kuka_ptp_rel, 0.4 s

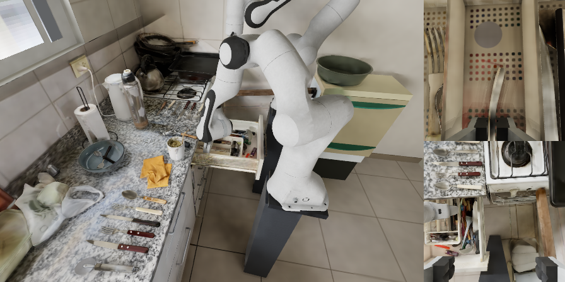R joints 18 -39 -18 -162 -14 123 56, 324 -306 293, 0 1 -100, 0 -100 -1, 75. L joints -48 58 7 -121 3 181 -4, 386 -7 -141, 9 5 -99, 4 -100 -5, 7. Camera 169 837 694, 17 -73 -67, -97 -23 0

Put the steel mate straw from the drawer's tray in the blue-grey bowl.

R: GRIP(77.7)
L: PTP_REL {A1 -2.42, A2 -9.30, A3 0.82, A4 -7.59, A5 -0.24, A6 -1.68, A7 -0.82}
L: GRIP(3.1)
